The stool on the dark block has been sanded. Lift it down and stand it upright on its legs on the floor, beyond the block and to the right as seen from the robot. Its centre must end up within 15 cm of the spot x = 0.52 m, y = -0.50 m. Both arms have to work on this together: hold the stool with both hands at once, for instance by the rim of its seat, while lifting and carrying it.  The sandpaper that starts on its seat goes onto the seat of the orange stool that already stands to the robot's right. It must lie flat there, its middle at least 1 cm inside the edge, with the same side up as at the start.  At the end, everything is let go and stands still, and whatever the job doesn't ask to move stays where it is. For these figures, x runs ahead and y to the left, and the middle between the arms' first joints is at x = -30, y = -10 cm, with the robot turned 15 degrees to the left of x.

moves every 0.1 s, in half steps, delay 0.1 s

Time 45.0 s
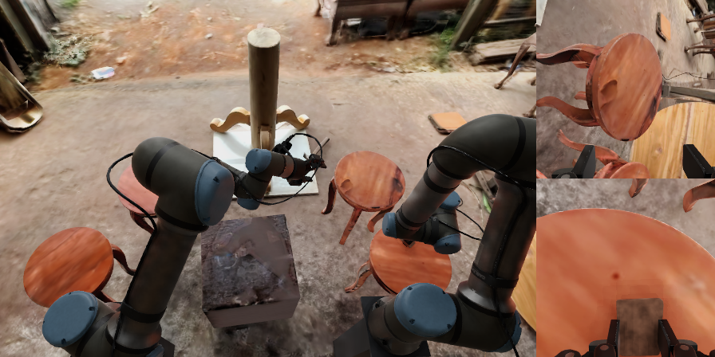C557 R651797367500600500579500562034 L561749414572562531556421525073

R500508500
R500508500
R500508500
R500506500
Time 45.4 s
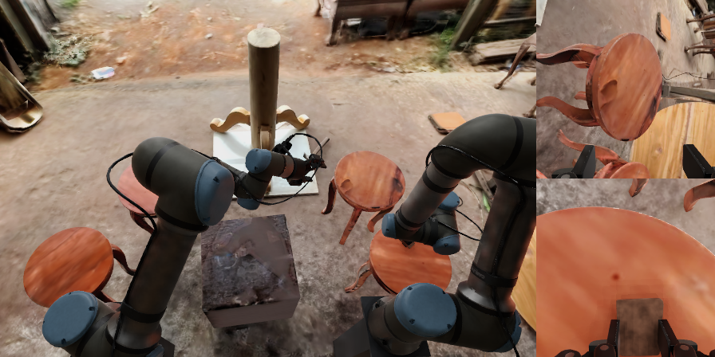C557 R651798367500600500579500562034 L561749414572562531556421525073

R500506500
R500506500
R500508500
R500508500
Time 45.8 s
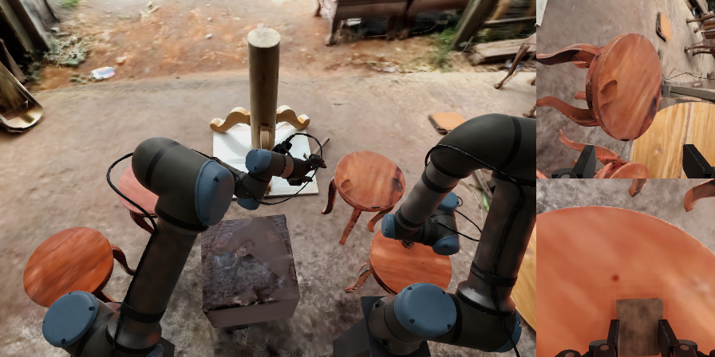C557 R651799367500600500579500562034 L561749414572562531556421525073

R500506500
hold
hold
hold
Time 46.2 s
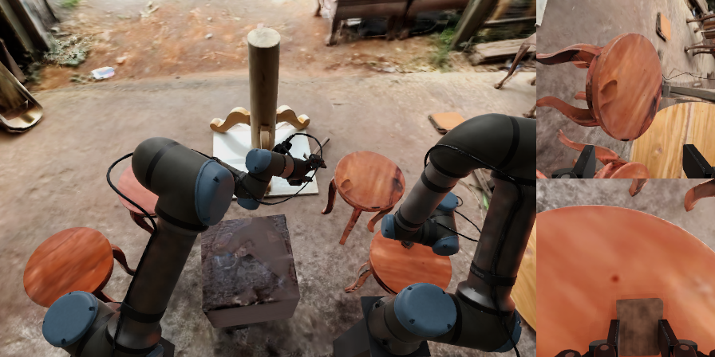C557 R651800367500600500579500562034 L561749414572562531556421525073

hold
R500500500500500500516
R500500500500500500516
R500498500500500500530
R500494500500500500521
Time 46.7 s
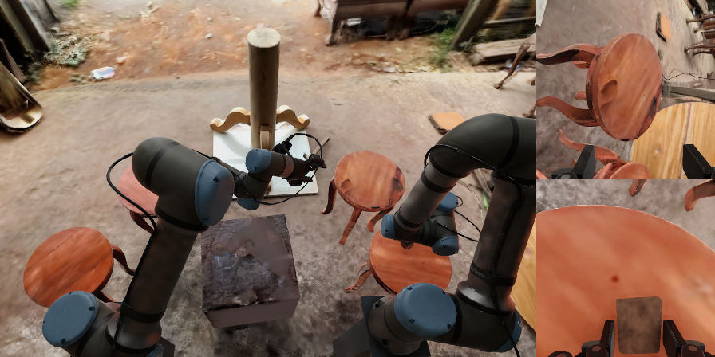C557 R651800367500600500579500562050 L561749414572562531556421525073

R500484500500500500514
R500472500
R500466500
R500464500
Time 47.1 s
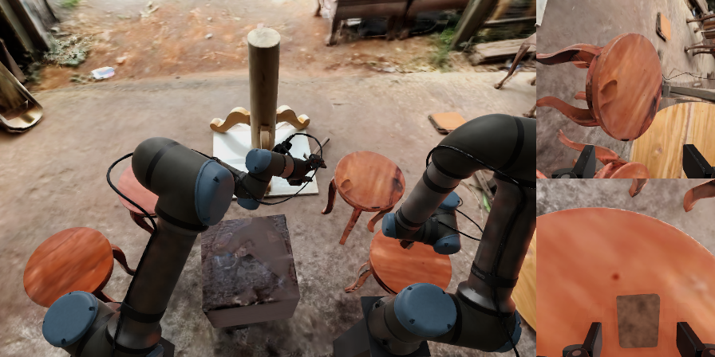C557 R651796367500600500579500562064 L561749414572562531556421525073

R500466500
R500466500
R500466500
R500468500
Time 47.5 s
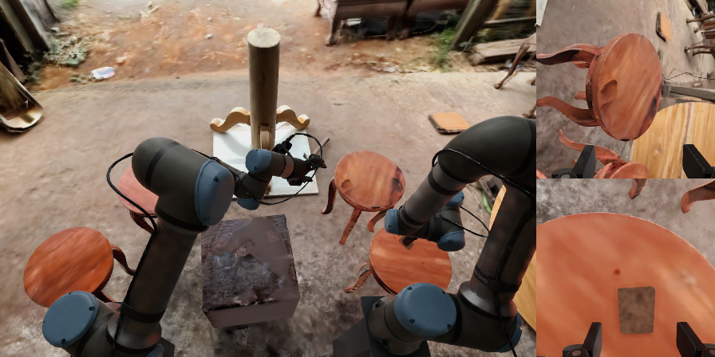C557 R651790367500600500579500562064 L561749414572562531556421525073

R500480500
R500492500
hold
hold
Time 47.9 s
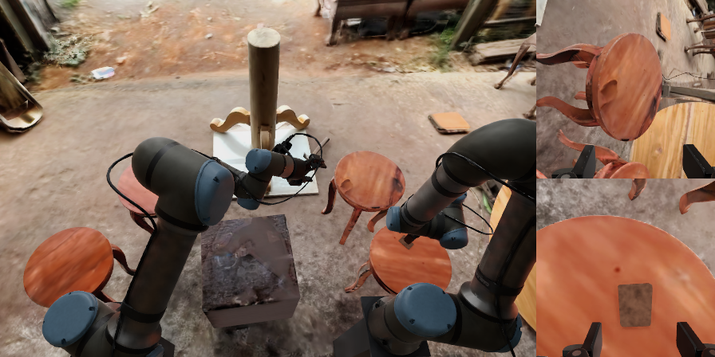C557 R651788367500600500579500562064 L561749414572562531556421525073

hold
hold
hold
hold
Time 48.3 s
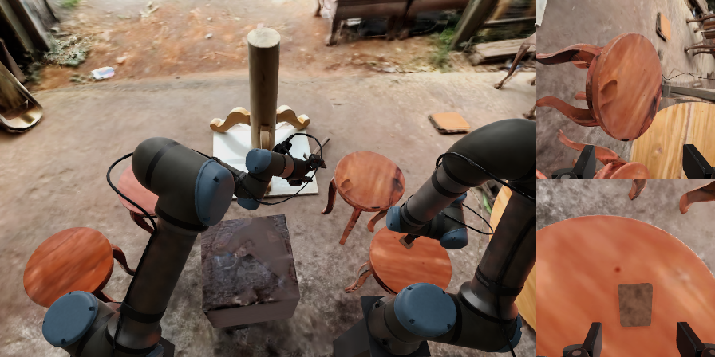C557 R651788367500600500579500562064 L561749414572562531556421525073

hold
hold
hold
hold
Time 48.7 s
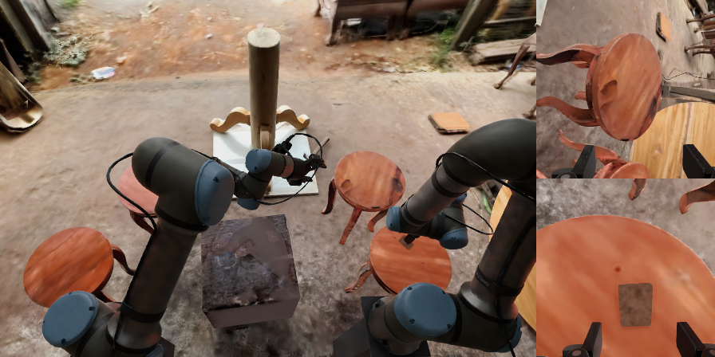C557 R651787367500600500579500562064 L561749414572562531556421525073

hold
hold
hold
hold
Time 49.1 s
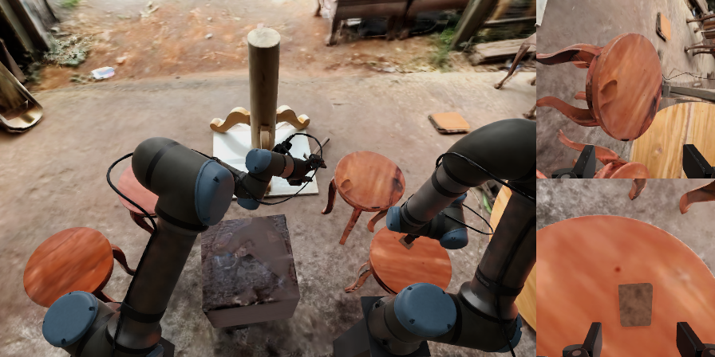C557 R651787367500600500579500562064 L561749414572562531556421525073

done
